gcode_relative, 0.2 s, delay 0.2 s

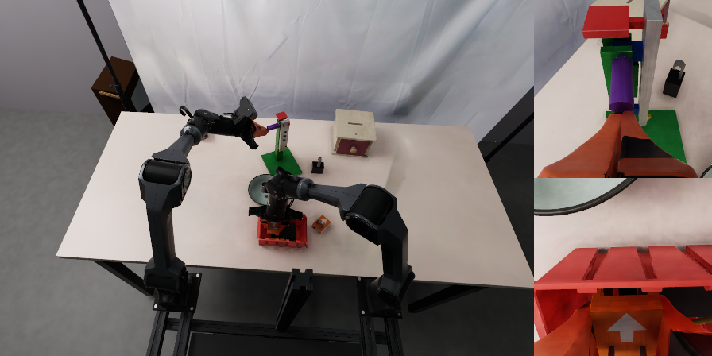R 200 18 57, -11 4 -99, -5 -100 -3, 39. L 476 61 198, 34 -79 -51, -92 -39 0, 0. Camera -193 48 943, 54 0 -84, 2 -100 2

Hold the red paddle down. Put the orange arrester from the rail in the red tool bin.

T1 G91 G1 X0.3 Y-0.4 Z-0.2 A-0.1 B-0.1 C0.0 S0.0
T2 G91 G1 X-2.6 Y7.8 Z0.3
